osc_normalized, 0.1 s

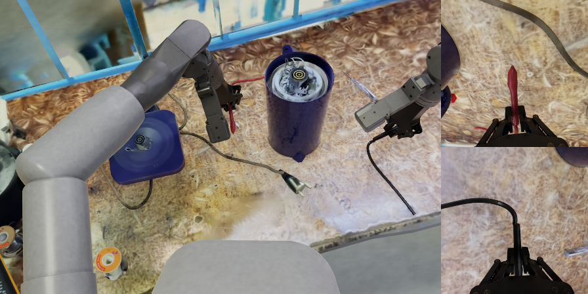R 560 -255 62, 12 17 -98, 84 51 19, 11. L 627 99 51, 25 -19 -95, -15 96 -23, 10. Camera -4 -9 845, 54 13 -83, 9 -99 -9

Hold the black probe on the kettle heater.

[-0.002, -0.011, -0.022, -0.017, 0.006, 0.004, 1.00, -0.004, 0.009, -0.016, 0.001, 0.019, 0.013, 1.00]
